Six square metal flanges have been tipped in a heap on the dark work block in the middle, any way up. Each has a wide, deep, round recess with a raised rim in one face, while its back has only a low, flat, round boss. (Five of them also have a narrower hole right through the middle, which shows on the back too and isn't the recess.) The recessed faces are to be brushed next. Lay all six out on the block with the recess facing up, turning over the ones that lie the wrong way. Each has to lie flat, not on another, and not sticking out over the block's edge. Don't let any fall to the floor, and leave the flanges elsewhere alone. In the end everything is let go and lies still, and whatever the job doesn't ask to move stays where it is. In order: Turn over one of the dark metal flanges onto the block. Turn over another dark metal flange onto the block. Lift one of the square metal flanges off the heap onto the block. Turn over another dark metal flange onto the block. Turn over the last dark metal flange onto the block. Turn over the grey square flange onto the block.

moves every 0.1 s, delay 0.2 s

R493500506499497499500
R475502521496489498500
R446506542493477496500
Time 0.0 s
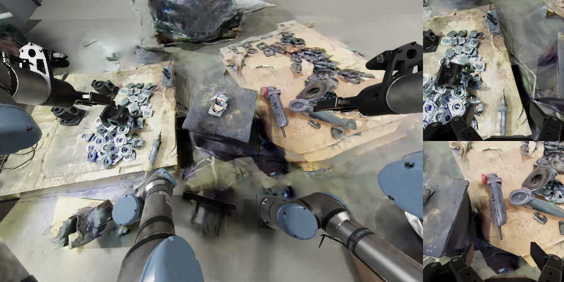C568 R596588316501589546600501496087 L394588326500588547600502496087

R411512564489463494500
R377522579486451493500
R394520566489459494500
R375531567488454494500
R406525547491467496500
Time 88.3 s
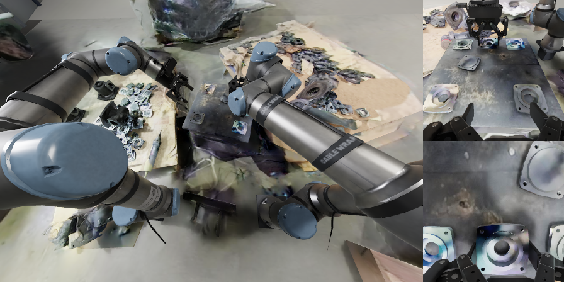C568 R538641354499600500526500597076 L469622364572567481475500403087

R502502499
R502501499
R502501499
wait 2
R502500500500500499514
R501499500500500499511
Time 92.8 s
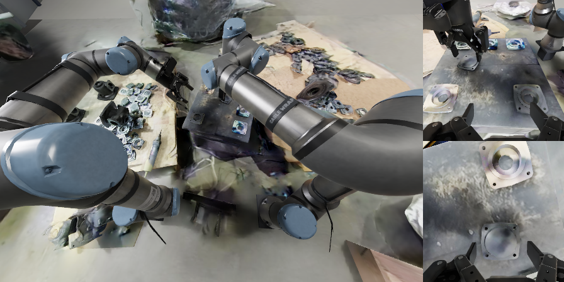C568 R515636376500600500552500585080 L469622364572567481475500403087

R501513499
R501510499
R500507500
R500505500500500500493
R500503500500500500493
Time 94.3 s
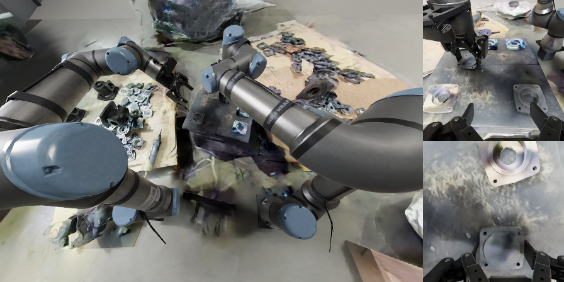C568 R516640376500600500552500585068 L469622364572567481475500403087

R499476500509496506490 L502498500496500499500
R499480498511494508490 L504496499493500498500
R497482496515492511490 L508493498488501495500
R496483494519490513490 L512491498484501493500
R495481492521489515490 L516489497481502492500
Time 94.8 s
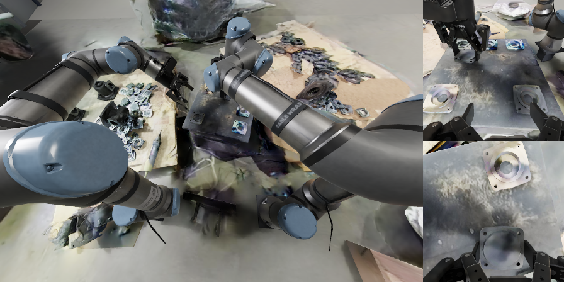C568 R515633376495600507550497587068 L469622364572566480475498403087

R494479490523488516490 L518487497478502491500
R493476488524488516490 L521485497477502490500
R492474486524487516490 L523483497477502490500
R491471485525487516490 L526482497477502490500
R490470483525487517490 L527481497477501490500
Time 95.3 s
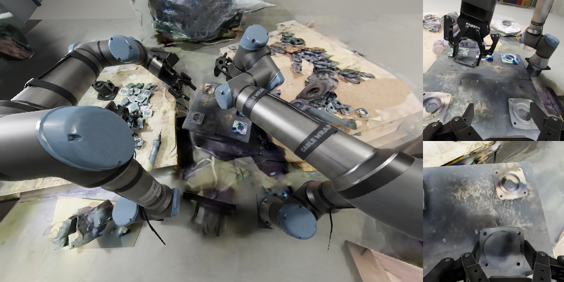C568 R514628374479594526541484590068 L473619363577554466472481406087

R490468482525487517490 L529480497477501490500
R490467482525487517490 L530479497477501490500
R490466481524487517490 L531478497477502490500
R490466481524487517490 L531478497477502490500
R490466481524487517490 L531478497477502490500
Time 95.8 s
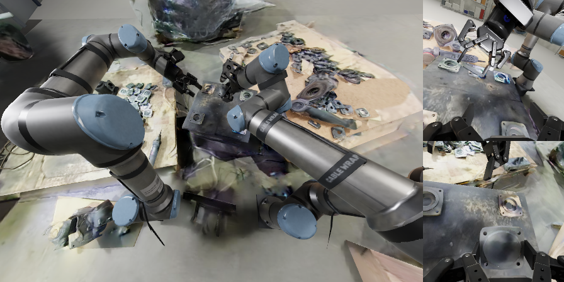C568 R510619370459579544533468589068 L481613362581536454468463413087

R491466481525488517490 L530478497477502490500
R491467481525488517490 L529479497476502490500
R492468482525488517490 L528480498476502490500
R492469483525487516490 L526481498476502490500
R493471484525487516490 L525482498477502490500
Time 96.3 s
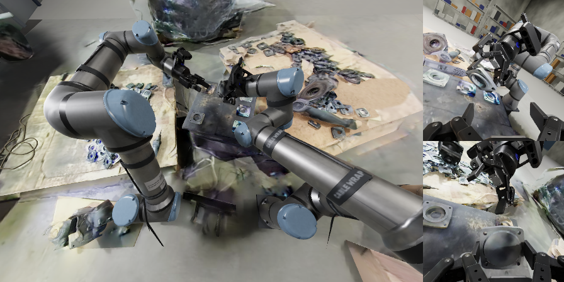C568 R507610364440558555529452582068 L491606361583516446461447425087

R494475485525487516490 L522483499477502490500
R494477486524487516490 L520485499477501490500
R496481488521489514490 L517487499480501492500
R496484490517491512490 L514489500483501493500
R498489493512494508490 L510492500489501496500
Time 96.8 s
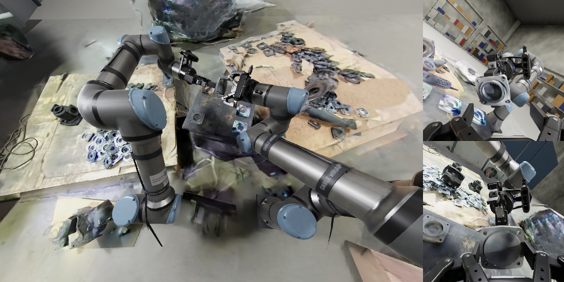C568 R505601360425531558529437572068 L498601361582493443453435440087

R499493495507496505490 L506495500493500497500
R500497497504498503490 L504497500496500499500
R500499498 L502499500
R501499499
hold
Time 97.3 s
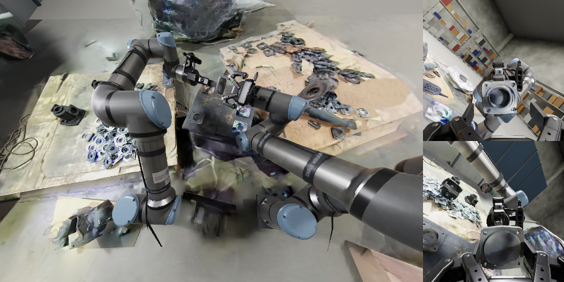C568 R504598358419518556530431566068 L500599361581483444450431448087

hold
hold
L505499497499500500493
L510498493499500499493
L515497490499500499493
L518496488
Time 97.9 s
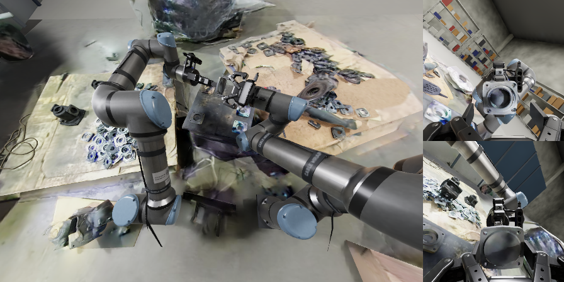C568 R504598358419517555530431565068 L501599360581483444450430449087

L519495486
L517495488500499499500
L514496489
L512496491
L508497493
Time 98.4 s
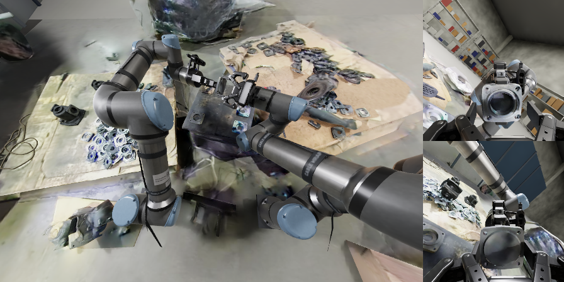C568 R504598358419517555530431566068 L506598357581481445450430450080

L506497495
L504498497500500500493
L502498498500500500493
L501498499500500500473
L500498499500500500473
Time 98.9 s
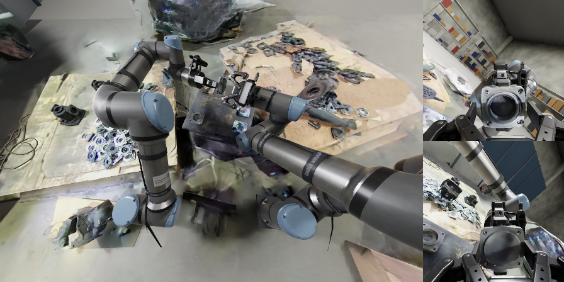C568 R504598358419517556530431565068 L508598356581481445450430449080

R499501500500500500519 L499499500500500500479
R500501500500500500519 L498499500500500500480
R504500497500500500519 L495502503503500502485
R509499494500500500519 L491504506505501505485
R514501491497500499512 L489509508509502508485
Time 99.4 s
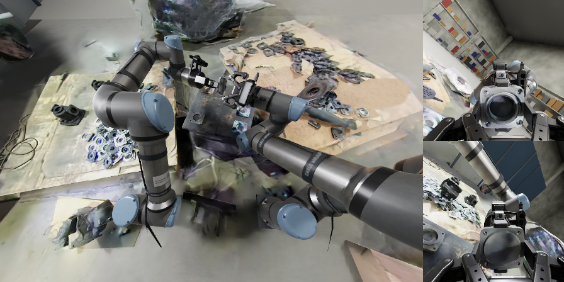C568 R504598358419517556530431565072 L508598355581481445450430450068

R519502490493501498500 L489512508513503511490
R520504490490501498500 L490514509515504513490
R521506490488502498500 L493517508517504514490
R522507490487502498500 L495518507517504515490
R522508491486502498500 L497519506517504515490
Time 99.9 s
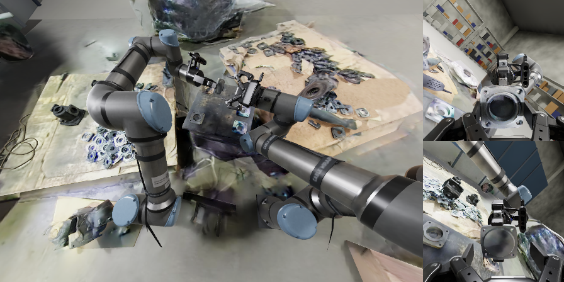C568 R508598355419520555530433568087 L506601358581493442454430445068

R522509491486502498500 L499521505517504516490
R522510492486502497500 L501521504517504516490
R522511492486502497500 L502521504517504516490
R522512492486502497500 L503522503518504516490
R522512493485502498500 L503522503518505516490
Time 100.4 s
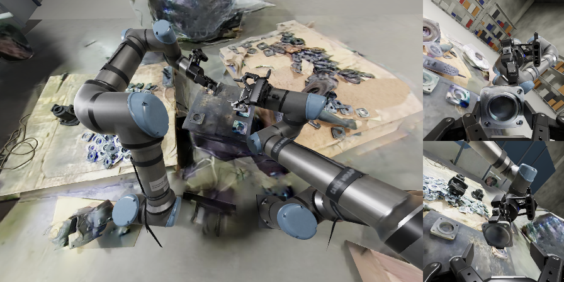C568 R514600353421529553530442576087 L505607359578516439462434435068

R521512493486502498500 L504521502518505516490
R521513493485502498500 L504521502518505516490
R521513493486502498500 L504521502518504516490
R521513494486502498500 L504521502517504515490
R521512494486502498500 L504521501517504515490
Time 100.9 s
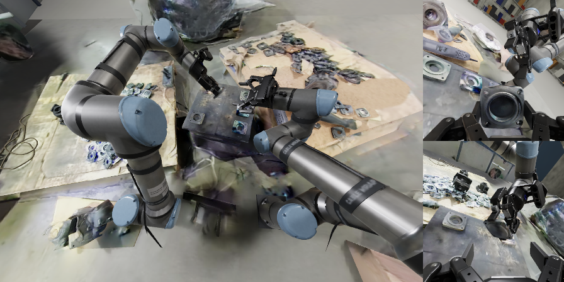C568 R521604351423539550530453583087 L506614360570539440469441425068

R521512495486502498500 L505522501517504515490
R520512495486502498500 L505521501517504515490
R520513495484502497500 L504521501519505517490
R520513495483502497500 L504521502522505519490
R520513495481502497500 L503521502524506521490
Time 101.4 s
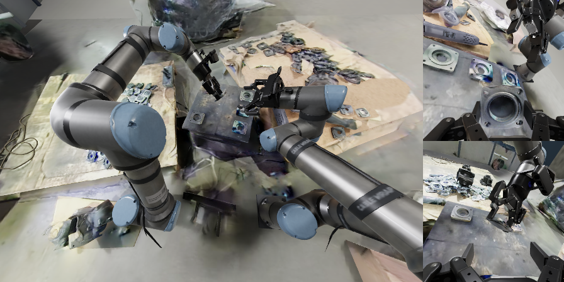C568 R527607349425548545531465588087 L508621360560559446474451417068

R520513494480503497500 L503521502525506523490
R520513494480503497500 L503521503526506523490
R519513495480503497500 L503520503525506523490
R515510496484502498500 L502515503520505517490
R514510496485502498500 L502513502519504516490
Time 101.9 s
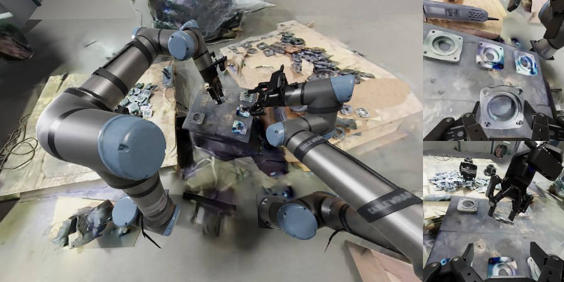C568 R533612347427558537533482593087 L509628361541582460478466409068

R514509497486502498500 L501512502518504515490
R513509497487502498500 L501512502516504514490
R512509497490501498500 L501511502516504514490
R512508498493501499500 L501511501515504514490
R511508498496500499500 L500510501515503513490
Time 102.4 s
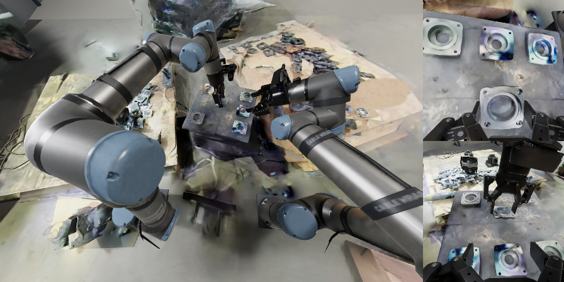C568 R537615346430565529535496594087 L509633361524594475478481404068

R510507499 L500509501513503512490
R509507499 L500508501512503511490
R508506499 L500507501511503509490
R507506499 L500506501510502508490
R507507498 L500506501509502507490
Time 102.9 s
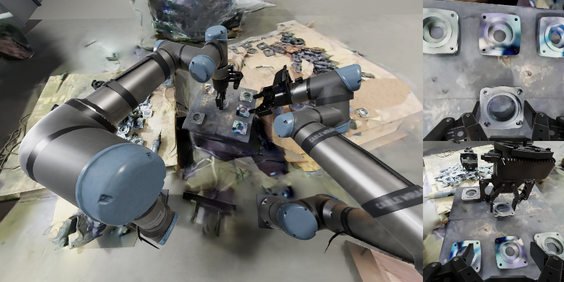C568 R540617345430567526535500594087 L510637362510599488476491403068

R506506498 L500505501508502507490
R506506498 L500504501507502506490
R505505499 L500503501506501505490
R505505499 L500503501504501504490
R504505499 L499502501503501502490
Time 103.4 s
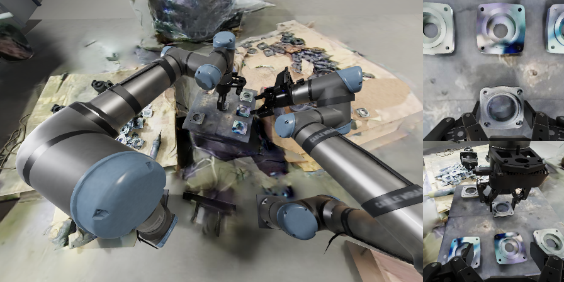C568 R542618345430567526535500594087 L510639362502600497475497403068

R504505499 L499502500
R504504499 L499503500
R504504499 L500503500
R504504500 L500502500
R503504499 L500502500
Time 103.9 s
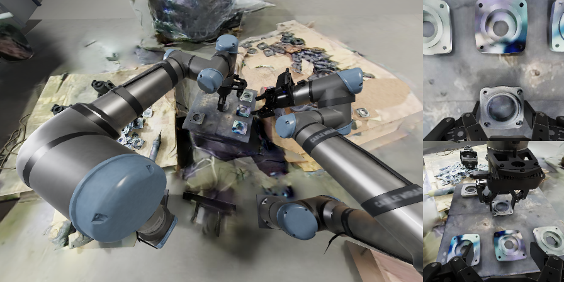C568 R544619345430567526535500594087 L510640362500600499474499403068

R503504499 L500502501
R503504499 L500502501
R504504499 L500503501
R504504500 L500503500
R503504500 L499503500
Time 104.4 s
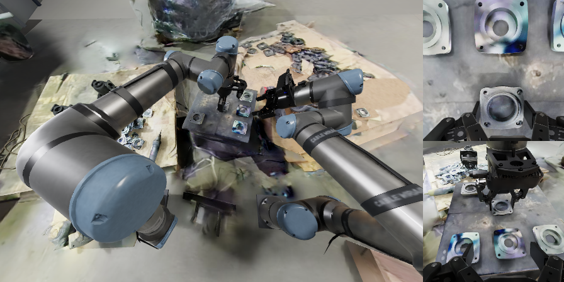C568 R545620345430567526535500594087 L510641362500600500474500404068

R502503500 L499502500
R501503500
R501502500
hold
hold
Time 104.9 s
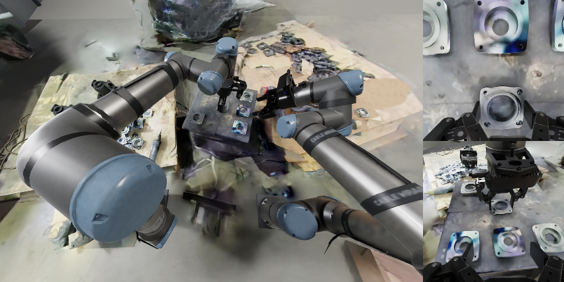C568 R545620345430567526535500594087 L510642362500600500474500404068

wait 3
L500500500500499500520
L500499500500499500520
L500492500500499500520
L500484500500500500520
L500465500500500500512
L500448500
